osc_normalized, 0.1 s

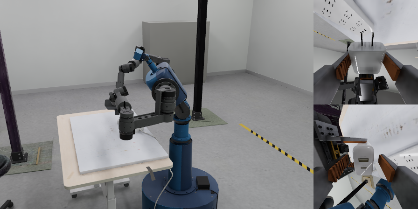R 428 -15 170, 0 71 -70, 1 -70 -71, 50. L 429 9 157, -1 -82 -58, 100 0 -1, 47. Base. Head 0 67. Camera 178 1796 840, 0 -94 -34, -100 0 0

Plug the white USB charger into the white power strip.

[0.000, 0.018, -0.019, 0.000, 0.000, 0.000, -0.25, 0.000, 0.000, 0.000, 0.000, 0.000, 0.000, 0.95, 0.000, 0.000, 0.000, 0.000, 0.000]
